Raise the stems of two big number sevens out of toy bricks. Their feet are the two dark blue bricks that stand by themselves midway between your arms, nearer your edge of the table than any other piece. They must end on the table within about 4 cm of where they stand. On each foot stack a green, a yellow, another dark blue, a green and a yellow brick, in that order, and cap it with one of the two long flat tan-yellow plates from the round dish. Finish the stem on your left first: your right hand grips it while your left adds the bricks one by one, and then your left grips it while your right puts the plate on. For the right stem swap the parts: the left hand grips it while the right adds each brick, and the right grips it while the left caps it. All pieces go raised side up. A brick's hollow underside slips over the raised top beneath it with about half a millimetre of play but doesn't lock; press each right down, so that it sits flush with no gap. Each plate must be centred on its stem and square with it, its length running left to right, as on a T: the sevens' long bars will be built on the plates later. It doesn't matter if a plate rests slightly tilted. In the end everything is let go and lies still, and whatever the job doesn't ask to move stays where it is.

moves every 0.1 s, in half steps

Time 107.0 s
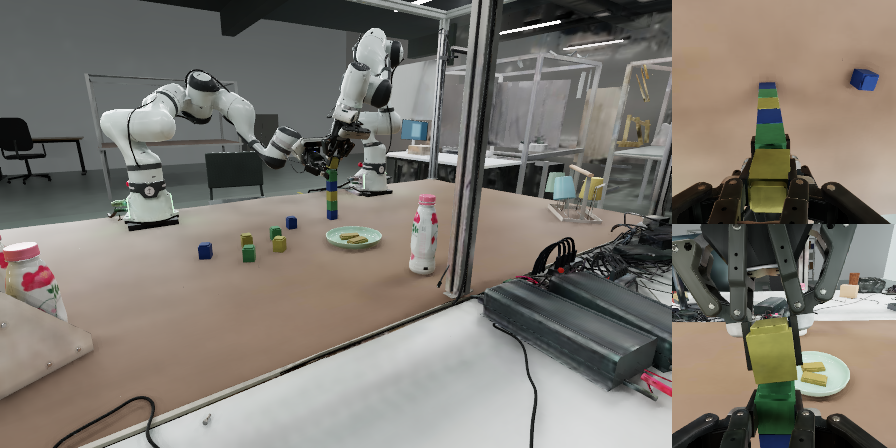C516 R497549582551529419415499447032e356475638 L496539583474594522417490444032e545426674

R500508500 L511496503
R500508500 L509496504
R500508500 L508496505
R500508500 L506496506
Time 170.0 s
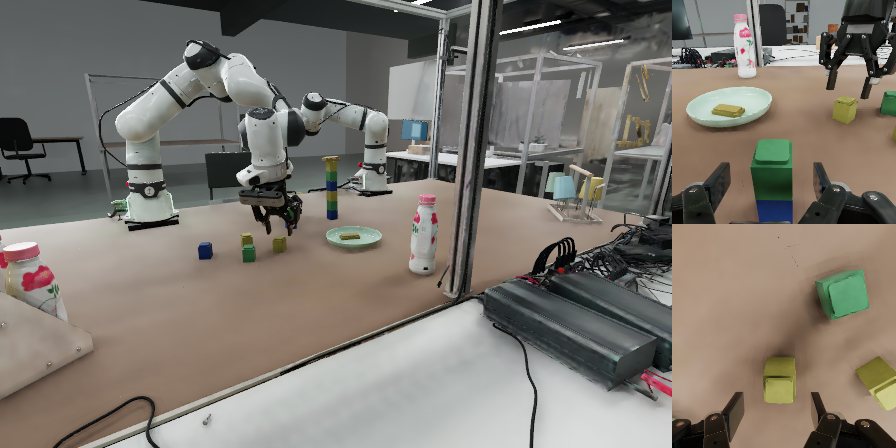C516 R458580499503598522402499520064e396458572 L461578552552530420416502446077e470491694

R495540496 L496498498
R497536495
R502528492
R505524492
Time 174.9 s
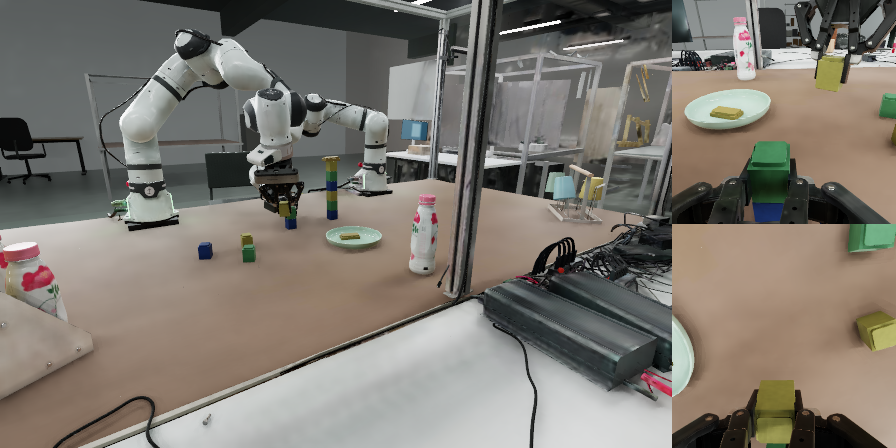C516 R459566518501597526400503491032e387447579 L461577551552529420416502446032e470492694

R484466575504464500490 L500508500
R486472562503470501490 L500508500
R486474567503468501490 L500508500
R487476571504464500490 L500508500
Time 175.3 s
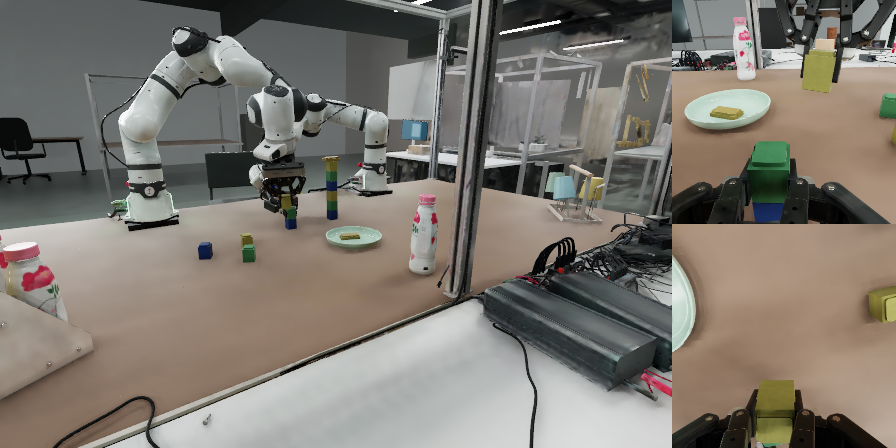C516 R459563530498596527402504478032e382444584 L461577551552529420416502446032e470492694

R487478578503460498490 L500508500
R489480558503468498490 L500508500
R490486560503466498490 L500508500
R491490555503466498490 L500508500
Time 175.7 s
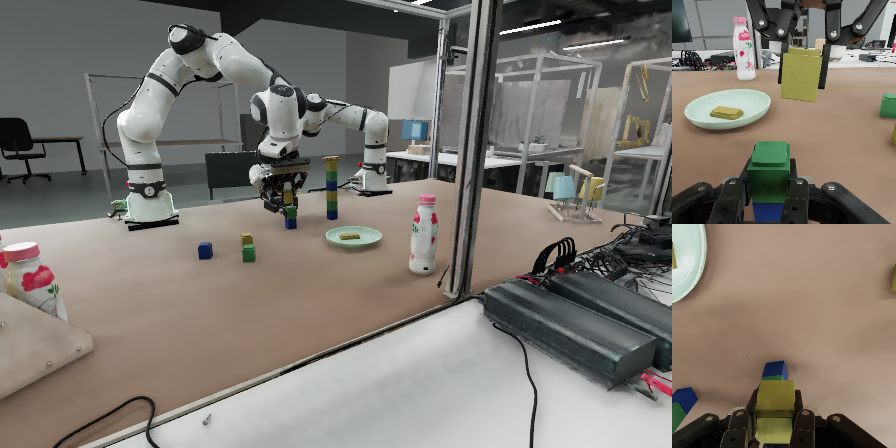C516 R458561542496595530406506465032e379441587 L461577551552529420416502446032e470492694

R490494553502466499490 L498508501
R492496549502470499490 L500508500
R495496538501474497490 L500508500
R496504524501478497490 L500508500
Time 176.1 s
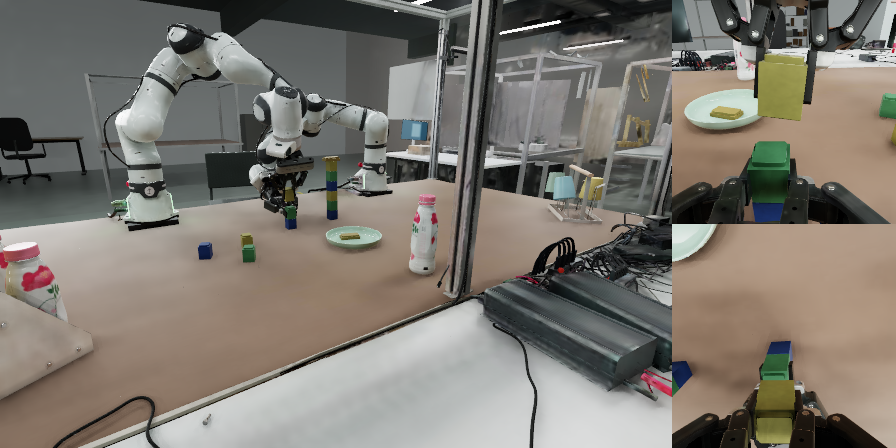C516 R458562550493595531411508456032e377440589 L461577551552529420416502446032e470492694

R497510511499482498490 L500508500
R498514504499486498490 L500508500
R500514500499488498490 L500508500
R503514498499488498490 L500508500
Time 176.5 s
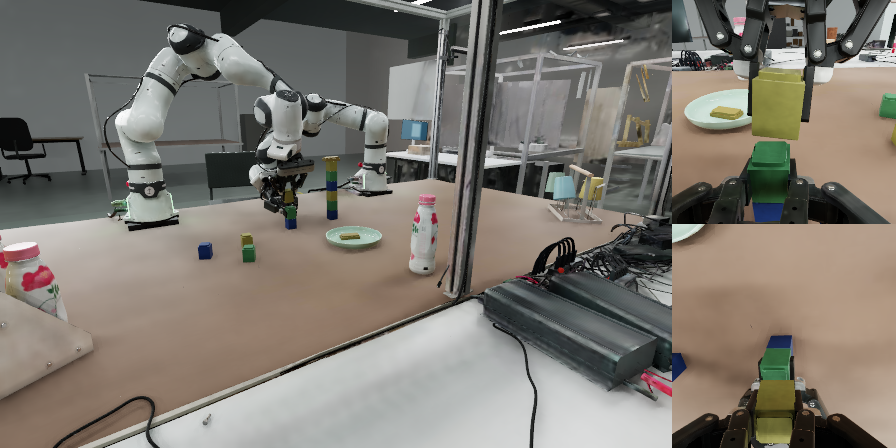C516 R456564553492595531412508453032e376440589 L461577551552529420416502446032e470492694

R506514499498488497490 L500508500
R508516498498488497490 L500510500
R509514495498490497490 L500510500
R508510493499490498490 L500508500
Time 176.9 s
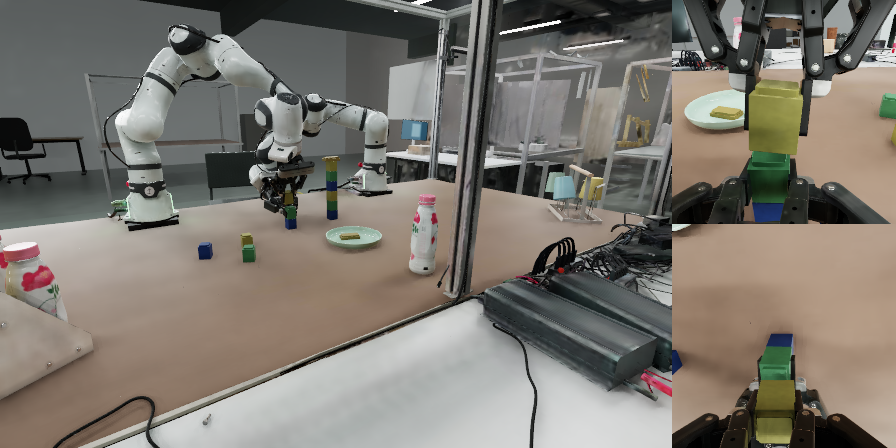C516 R456566554491595531413508451032e376440590 L461577551552529420416502446032e470492694

R510506489499492498490 L500508500
R511506487498492497490 L498508501
R511504487498492497490 L501510502
R511504487498492497490 L501510502
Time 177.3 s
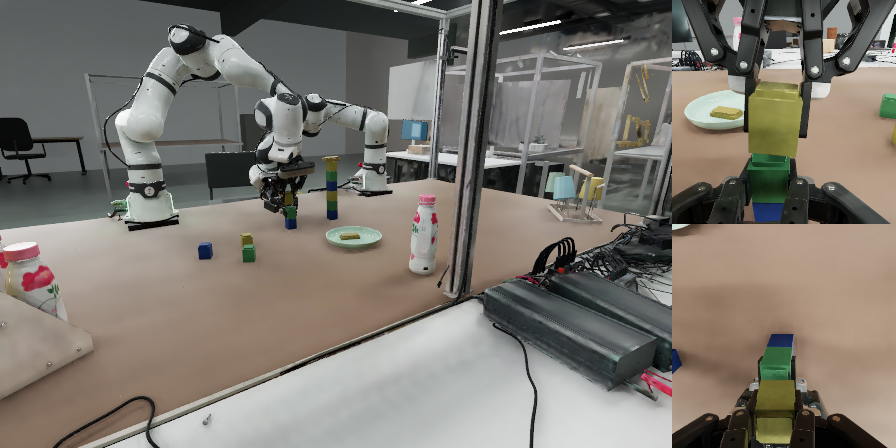C516 R456566554491595530414508450032e377440590 L461577551552529420416501446032e470492694

R509504488499494498490 L498508501
R508502490 L500508500
R508500493 L500508500
R507500496 L501510502
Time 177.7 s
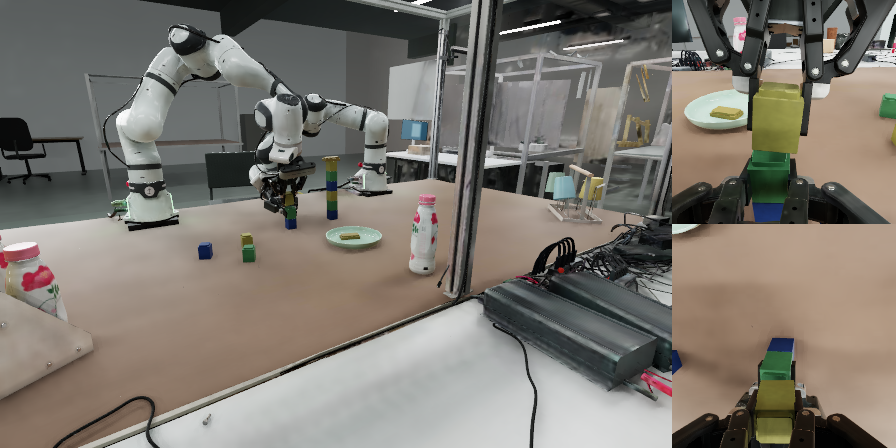C516 R457566553492595530415509448032e377440589 L461577551552529420416501446032e470492694

R504500500 L501508502
L501508502
L501508502
R496504498 L499508503
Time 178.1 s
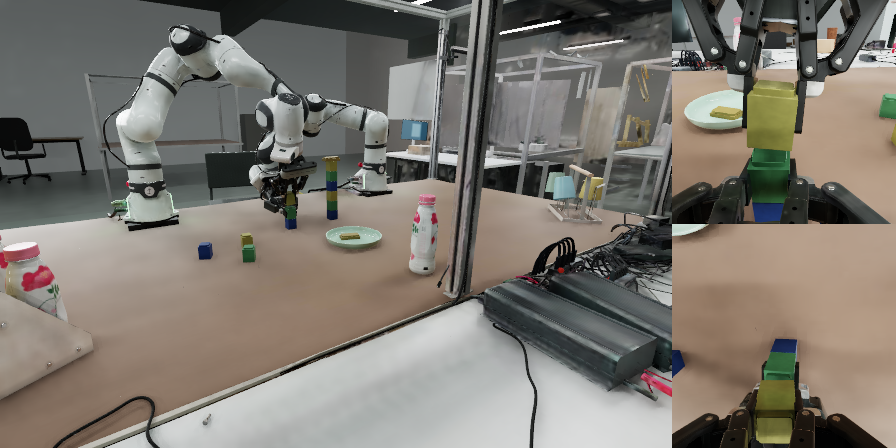C516 R458566553492595530415509448032e377441589 L461577551552529420416501446032e470492694

R496502498 L501508502
L499508503
L498508501
L499508503
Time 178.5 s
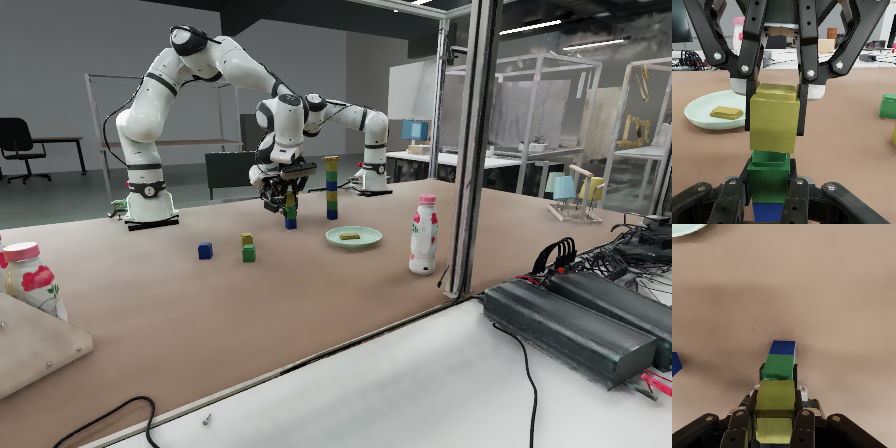C516 R458567553491595529415509447032e378441589 L461577551552529420416501446032e470492694

R498496501 L501508502
R498496501 L499508503
R497502499 L499508503
R497508499 L501508502
R498512497499504503490 L499508503
R498518497 L501508502
R501516497 L498508501
R503512501 L499508503
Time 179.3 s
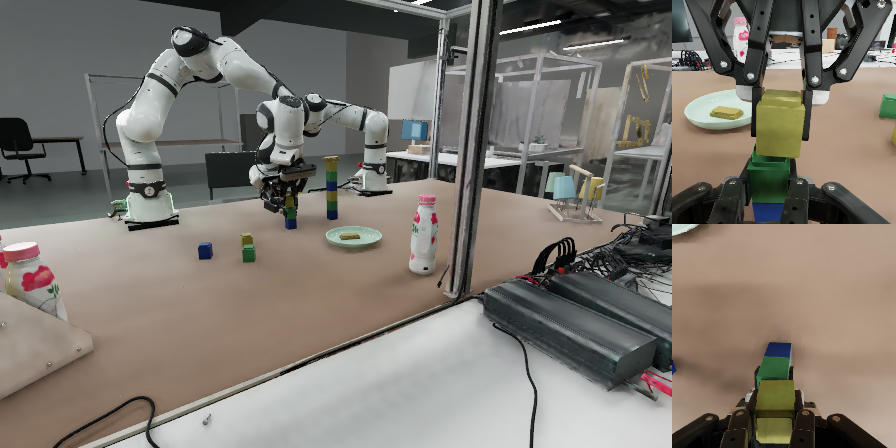C516 R457568552490595529415507447032e379442590 L461577551552529420416501446032e470492694

R505508504 L501508502
R508504505 L501508502
R508502505 L501508502
R508502505 L499508503
R507502503 L499508503
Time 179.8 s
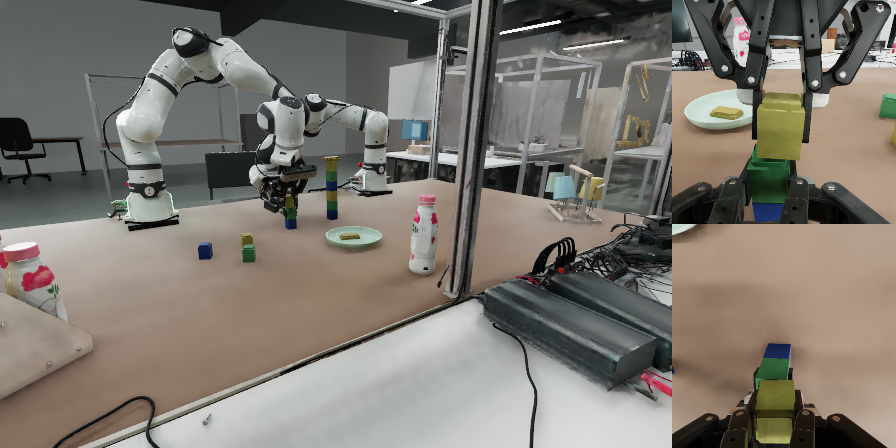C516 R457569552490595528415507447032e379442590 L461577551552529420416501446032e470492694

R505502504 L499508503
R505502504 L499508503
R505500504 L499508503
R504500502 L499508503
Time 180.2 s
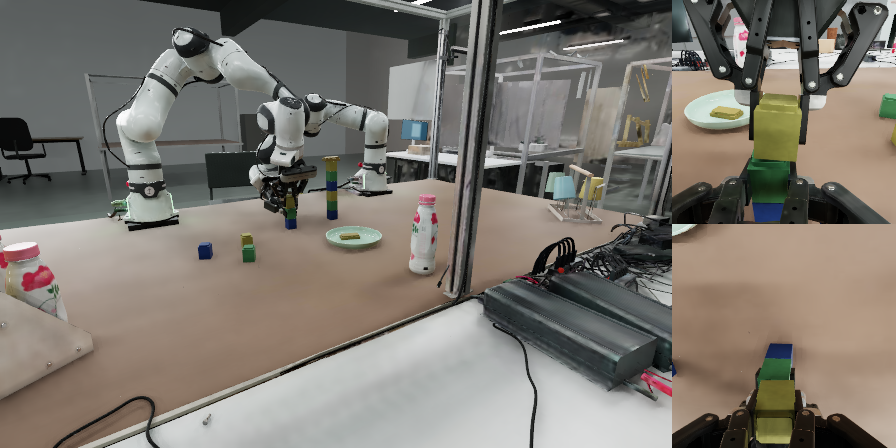C516 R457569553490595529415507449032e379442590 L461577551552529420416501446032e470492694

L499508503
L499508503
L499508503
L499508503
R500506500503500501490 L499508503
R500510500508500502490 L501508502
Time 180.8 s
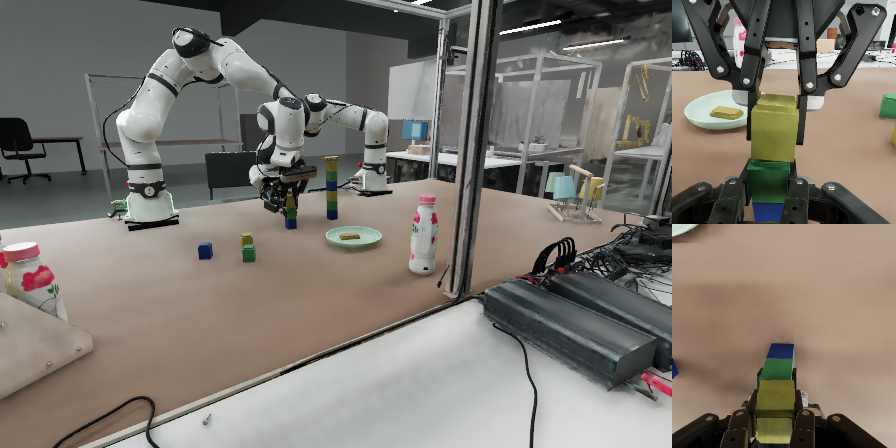C516 R458569553491595530414508449032e379443589 L461577551552529420416501446032e470492694

R495510503508498502490 L499508503
R489510504505498501490 L499508503
R485510509 L499508503
R480508514 L499508503
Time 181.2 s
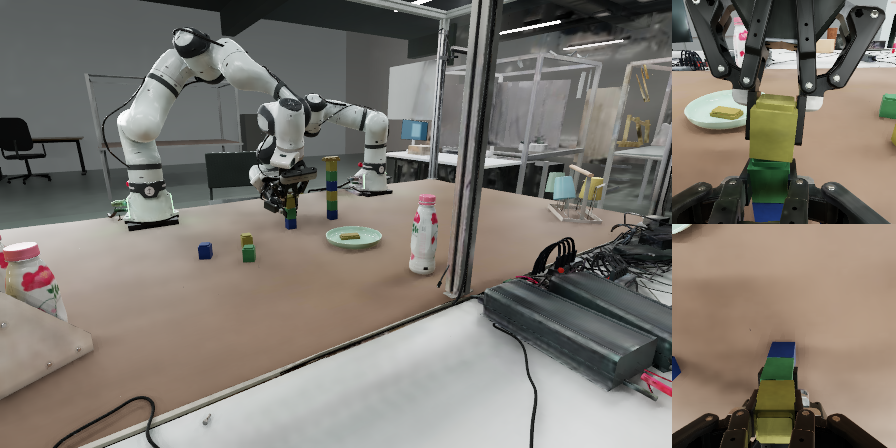C516 R458569553490594533413509451032e380443588 L461577551552529420416501446032e470492694

R480508517 L499508503
R481508519 L499508503
R486508520 L499508503
R491506520 L499508503
R498506520 L499508503
R504506519 L499508503
R504506519 L501508502
R509506518 L501508502
R511506519 L498508501
R510506520 L498508501
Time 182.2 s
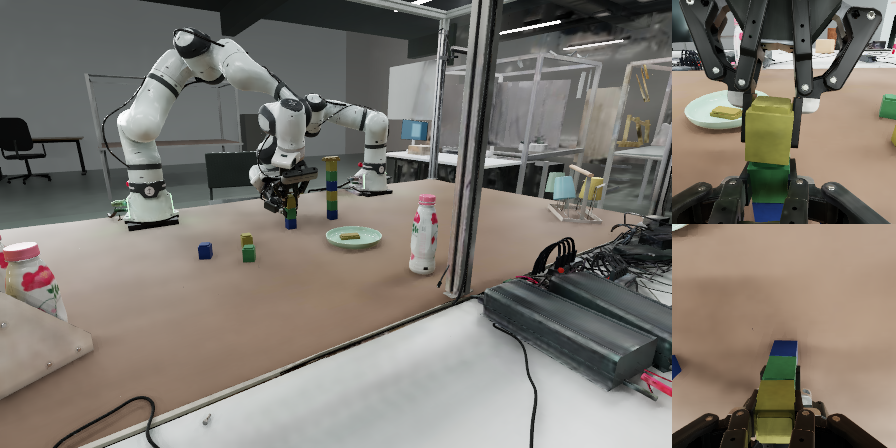C516 R458569554490594533414508450032e380443589 L461577551552529420416501446032e470492694

R508506521 L498508501
R504510519 L498508501
R501512518 L498508501
R501512518 L498508501
R501512518 L498508501
R501512518 L498508501
R501512518 L498508501
R501512518 L498508501
R501512518 L498508501
R501512518 L498508501
R501512518 L498508501
R501512518 L498508501
R501512518 L498508501
R501512518 L498508501
R501512518 L498508501
R501512518 L498508501
R501516513498496497490 L498508501
R502520511494494494490 L498508501
R501520513491494496490 L498508501
R501520513486494497490 L498508501
R500520512482494497490 L498508501
R499520510478494499490 L498508501
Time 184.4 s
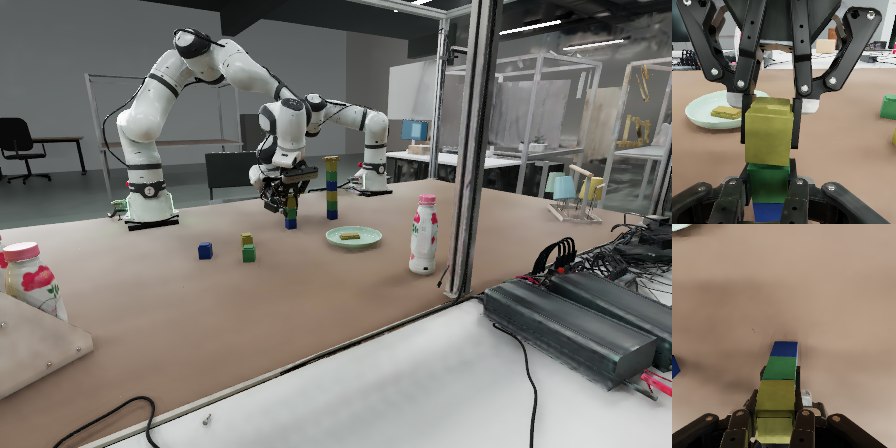C516 R458569554490595530414507449032e380443590 L461577551552529420416501446032e470492694

R498518508477496500490 L498508501
R499516505475498501490 L498508501
R498514504481498500490 L498508501
R496510500486498499490 L498508501
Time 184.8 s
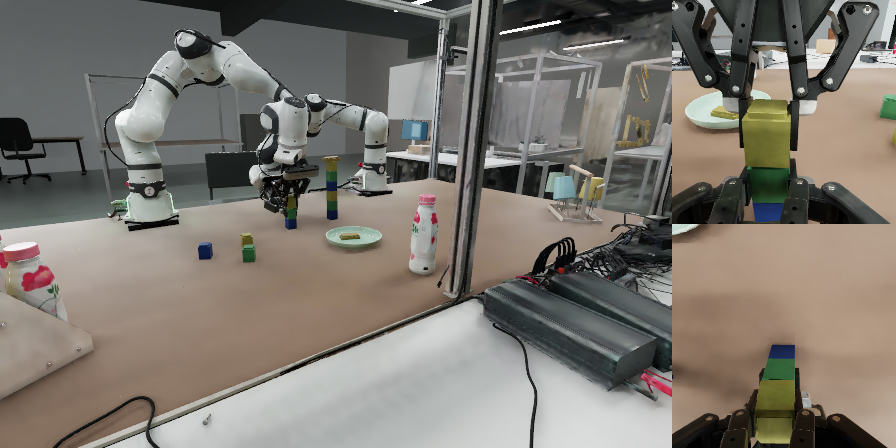C516 R458570554489597523415503448032e379444593 L461577551552529420416501446032e470492694

R497510499490498499540 L498508501
R497508499493498500540 L498508501
R497508499493498500540 L498508501
R496506498493498500532 L498508501
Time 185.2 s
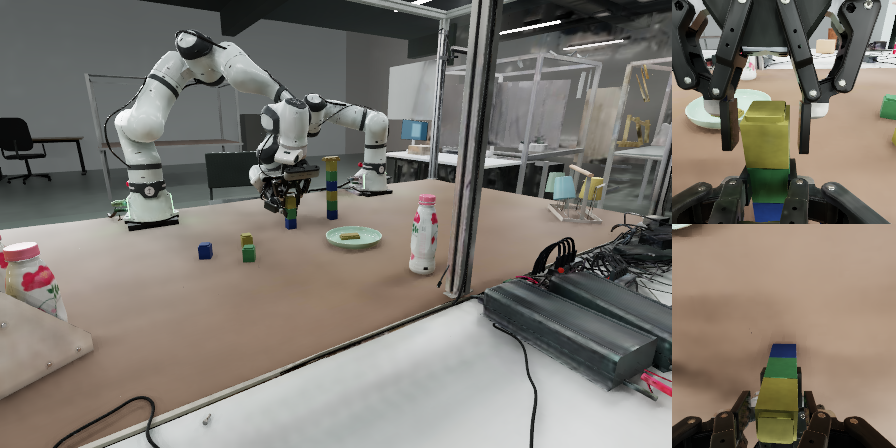C516 R458571555488597522415502447058e379444594 L461577551552529420416501446032e470492694

R502478485492500498519 L498508501
R506450475492500498507 L498508501
R508422467 L498508501
R505404462 L498508501
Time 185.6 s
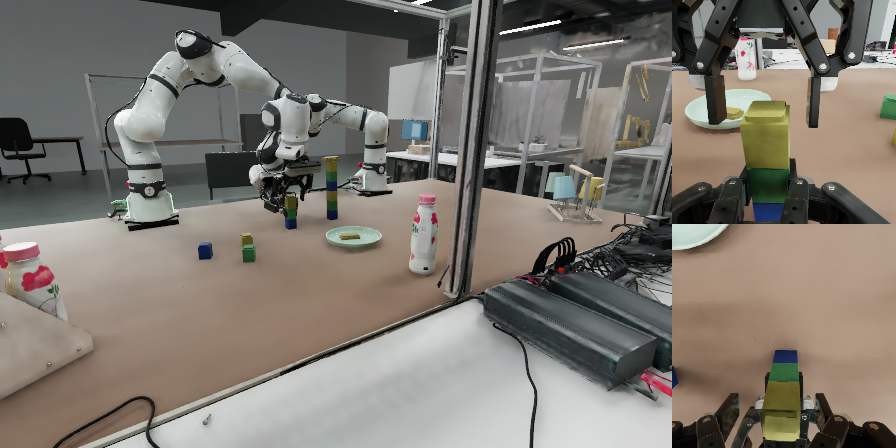C516 R461566552490598519415501447072e378444595 L461577551552529420416501446032e470492694

R500404469 L498508501
R474424457504504502492 L498508501503500501540
R450448444504508502492 L498508501503500501540
R428466431502510503492e468462470 L498508501503500501540
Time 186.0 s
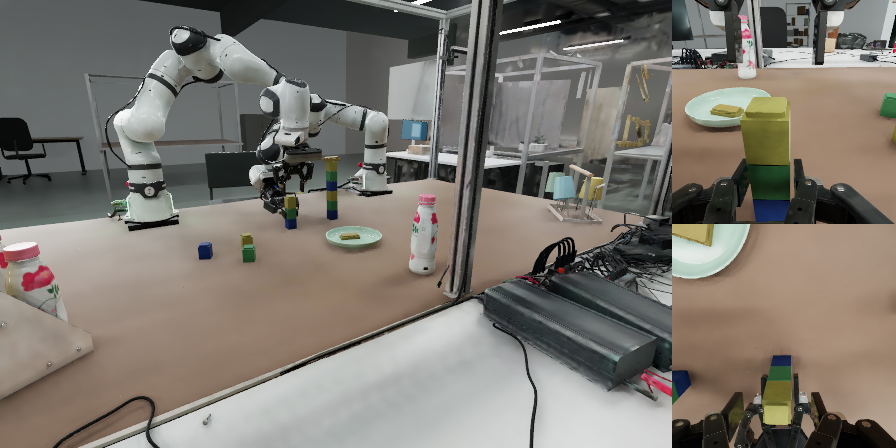C516 R461557545491598517413501450064e376441593 L461579551552529420416501446050e470493694

R433480451505508504500e471468475 L499504498502500499534
R425490454505506504500 L500494496502500499521
R423498453505506504500 L499490494500500500507
R415502444504506502500 L500488496
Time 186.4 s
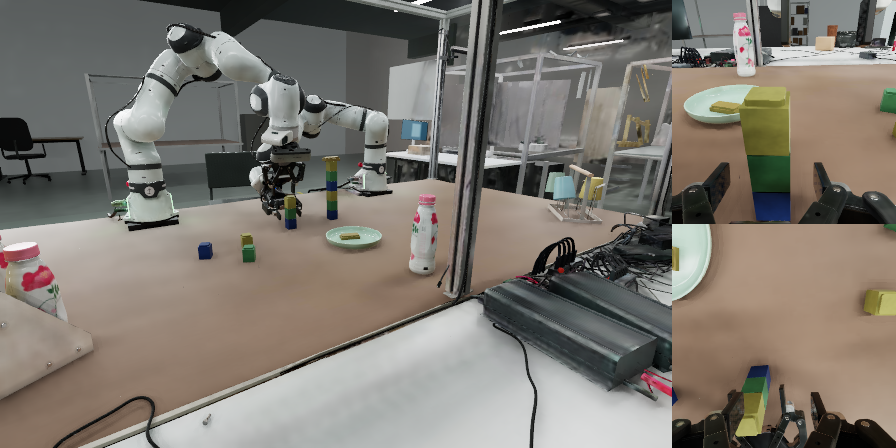C516 R454557536491598518410499457063e375440591 L461580551552529420416501446077e469494694

R425502454 L501488497
R423504450504502500500 L502490499
R423506446504504500500 L501492502
R418508437503504498500 L502496503
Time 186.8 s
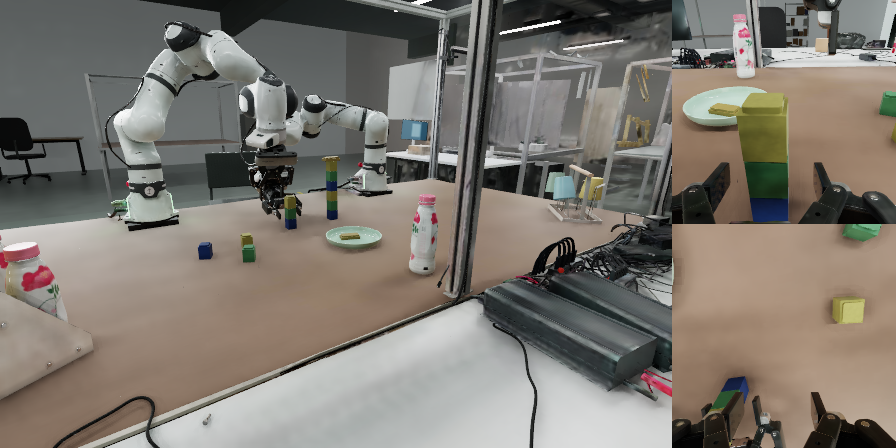C516 R446558527491598518407498462063e375439589 L461579551552529420416501446077e470494694

R430504449 L500496504
R427506448506502499500 L500488504
R426506447506504499500 L500478504
R421510438506506499500 L500470504
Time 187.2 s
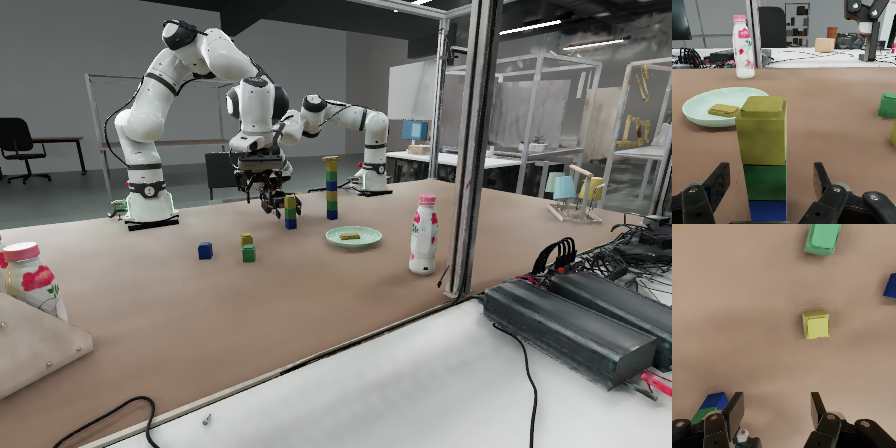C516 R438560518492598518405498468063e375438587 L460578550552529420416500446077e470493694

R430508449 L503474505
R428508450505502497500 L505472509
R427508448503504498500e485480464 L509472511
R422510444503506498500e489482462 L512468512
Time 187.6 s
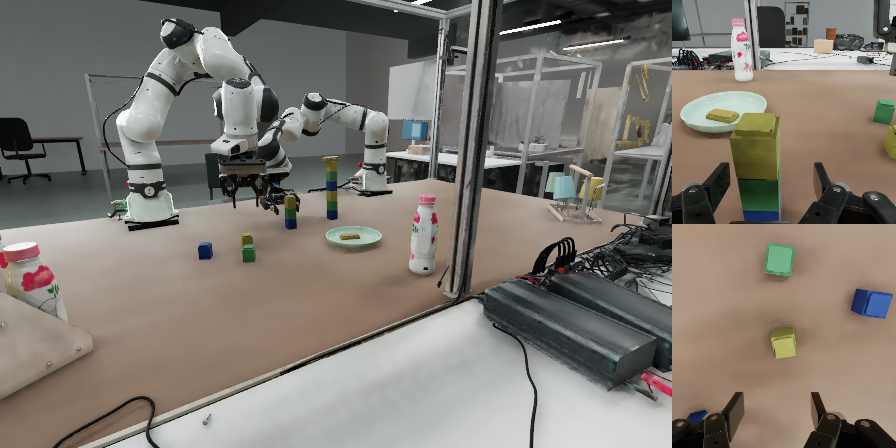C516 R430561509493598518404498473063e376438583 L459574550552530420416500446077e470491694

R434510456 L513472513
R431512451505502497500 L513470513502502496500
R430514446503504498500 L511470514
R423516439503506498500 L511466514
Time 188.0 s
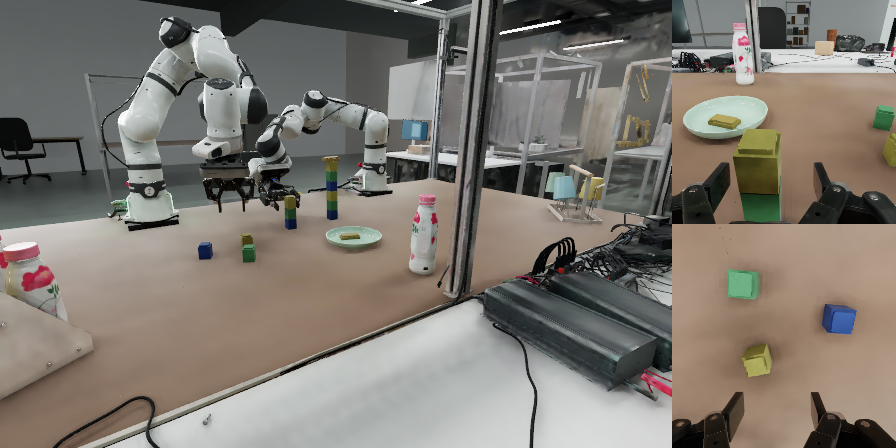C516 R421562500494598519402498479064e377437579 L460571549552530420416500446077e470488694

R436514452 L508472514
R433520451503504498500 L508480514501504495500
R435526450503504498500 L508490514501504495500
R430532446502506499500 L509494511501504495500
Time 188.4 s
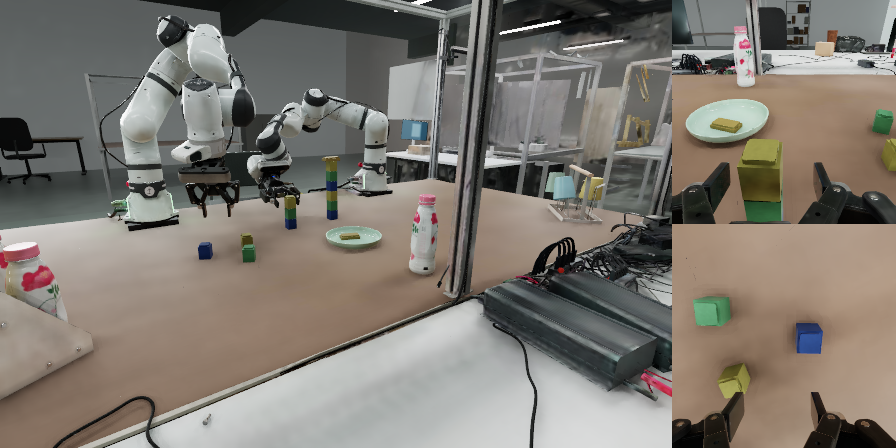C516 R413564491495598520401498484064e378438574 L460568550552530420416500445077e470486695

R440528455 L509496511500504496500
R452540466502502499500 L508494509500504496500
R464546480 L505494509
R473552486 L504494507
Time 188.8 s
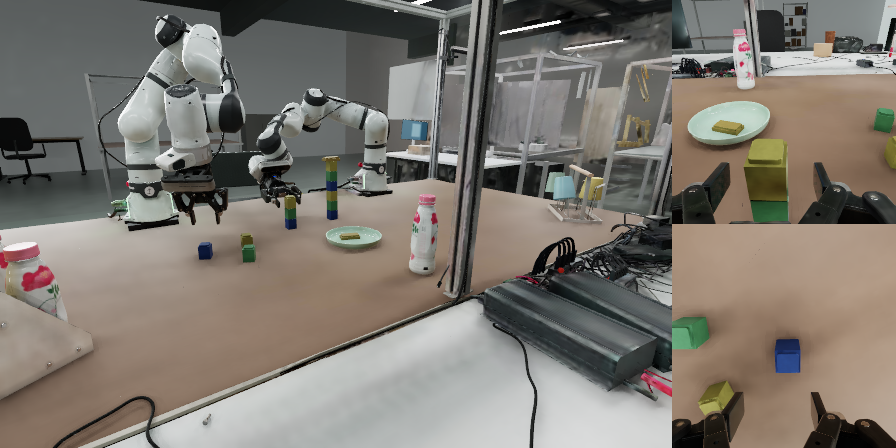C516 R408568486497598521401499488064e380439568 L461568551551529419415502447077e470486696

R475550489 L500496504
R477544488
R479534489497496499500
R481528488
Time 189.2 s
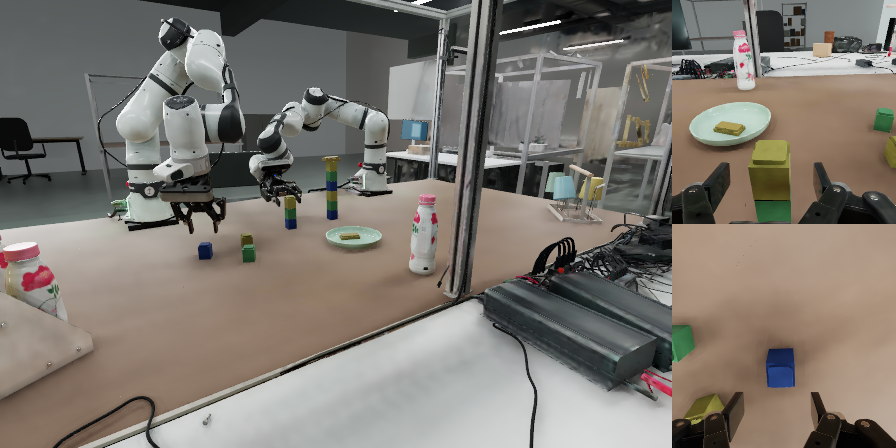C516 R406574485496598521401498489064e383442566 L461567552551529419415502447077e470485697

R482524490
R483524491 L501502497
R483524491 L501502497
R484518493 L501502497
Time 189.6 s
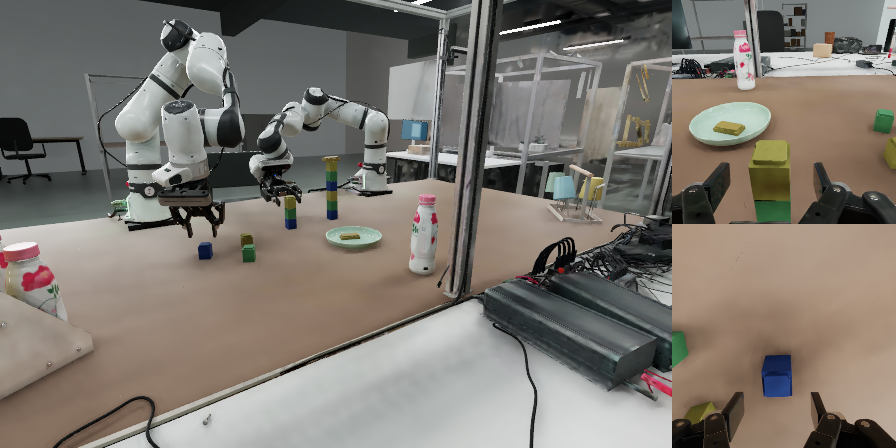C516 R406576484496598521401498489064e385443566 L461567552551529419415501447077e470485697

R485514495
R488508496
R491506496
R491506496
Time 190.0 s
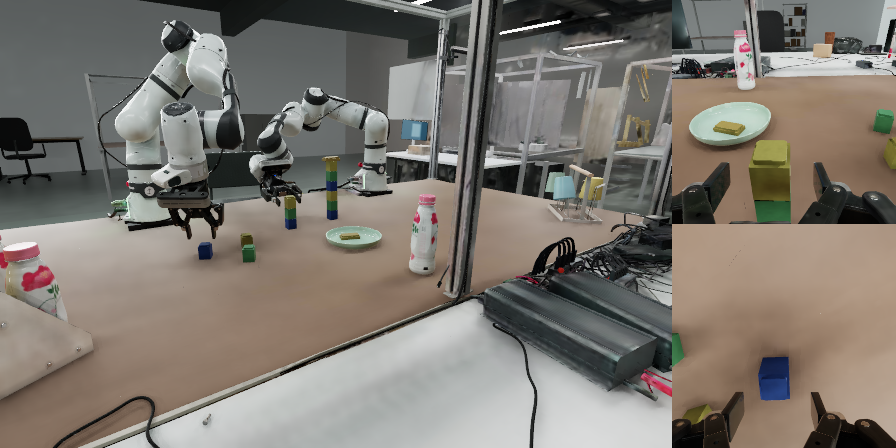C516 R405577484496598520401498489064e385444565 L461567552551529419415501447077e470485697

R491506496
R491504496
R490504499
R494502501
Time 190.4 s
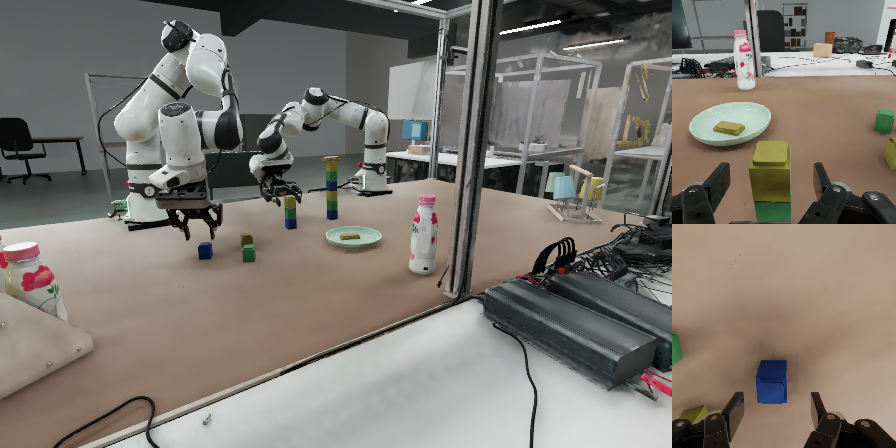C516 R404577483496598520401499487064e385444565 L461567551551529419415501447077e470485697

R496502505
R499502505
R500500504
hold
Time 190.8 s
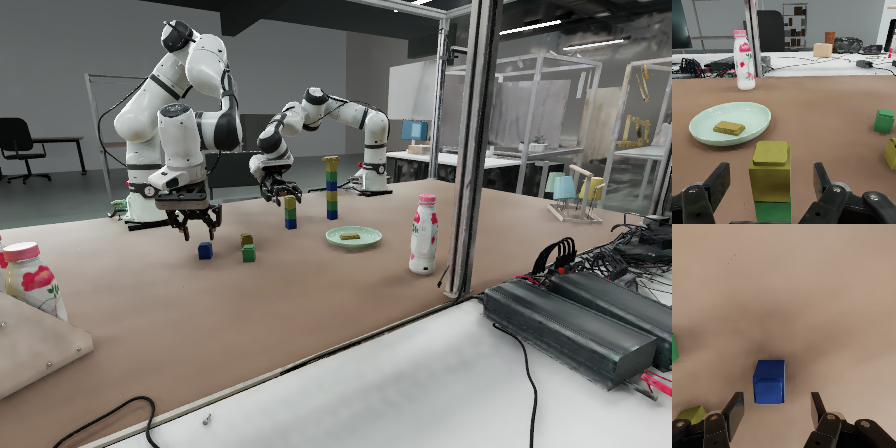C516 R404578483496598520401499486064e385444565 L461568551551529419415501447077e470485697

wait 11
R507508503 L496498500
R510518505 L495494503
R513532506 L495494503
R510540505 L498496504
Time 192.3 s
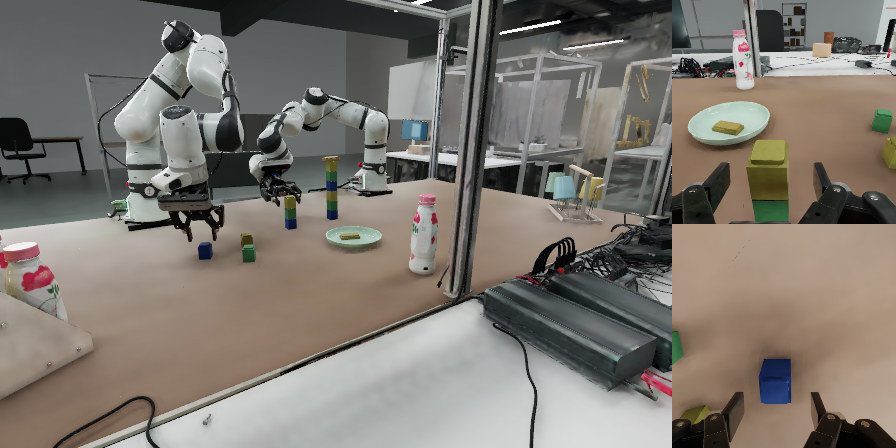C516 R406579485498598520401500487064e386444565 L460567551551529419415501447077e470485697

R504542500 L499496503
R496542493 L502496503
R493538488 L502496503
R493536488 L502496503
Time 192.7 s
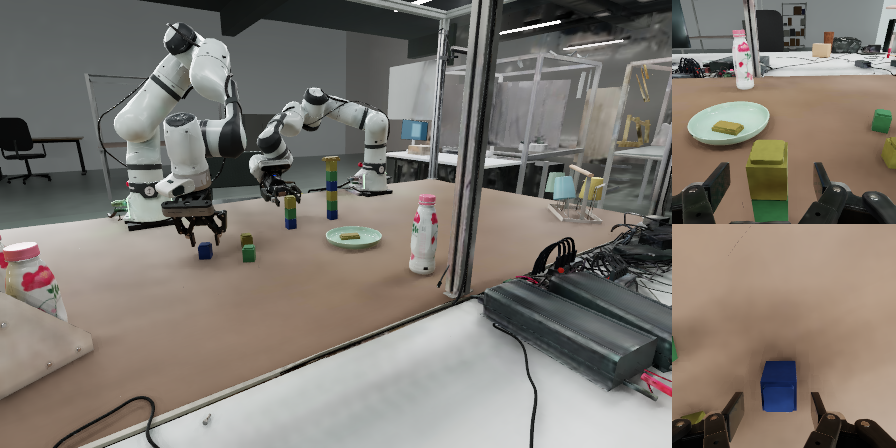C516 R406584486498598520401500488064e387446565 L460567551551529419415501447077e470485697

R494534487 L502496503
R497532488 L502496503
R499528487 L502496503
R501524486 L501496502
